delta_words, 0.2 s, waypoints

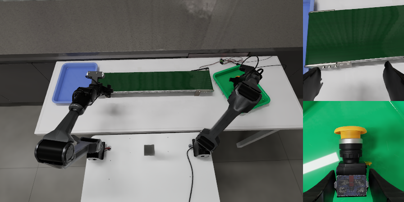R 536 901 578, 12 92 36, 95 -1 -30, 37. L -272 765 474, 3 79 62, 100 1 -6, 69. Camera 946, -1 89 46, 100 1 0

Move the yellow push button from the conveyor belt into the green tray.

R left 3 down 16 away 2 tipaway 1 cw 1 tipleft 1 close 37 L right 0 open 2
